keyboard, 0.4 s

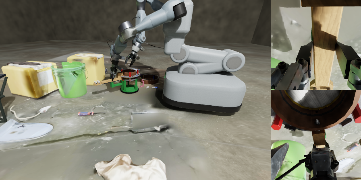R -81 329 1359, -45 85 -28, 53 0 -85, 101. L -229 443 1266, -22 96 -15, 58 1 -81, 30. Camera 603, 0 40 92, 100 0 0

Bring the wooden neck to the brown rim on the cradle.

L> d7 w4 x30
